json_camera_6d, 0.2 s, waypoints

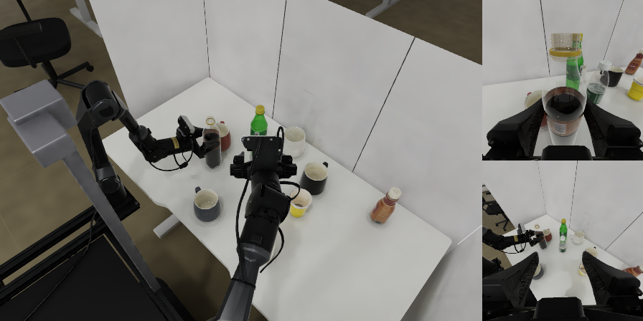R 48 -9 784, -1 -39 92, 100 0 1, 79. L -103 -79 1154, 83 -21 52, 50 68 -53, 62. Camera 1010, 0 -61 -79
{"right": {"position": [0.048, -0.009, 0.784], "rotation": [-0.002, -0.919, -0.393, 1.000, -0.004, 0.006], "gripper": 0.079}, "left": {"position": [-0.103, -0.079, 1.154], "rotation": [0.241, -0.703, -0.669, 0.503, 0.680, -0.534], "gripper": 0.062}}

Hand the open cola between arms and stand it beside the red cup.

{"right": {"position": [0.048, -0.009, 0.784], "rotation": [-0.002, -0.919, -0.393, 1.000, -0.004, 0.006], "gripper": 0.080}, "left": {"position": [-0.105, -0.076, 1.153], "rotation": [0.244, -0.699, -0.672, 0.493, 0.686, -0.535], "gripper": 0.058}}
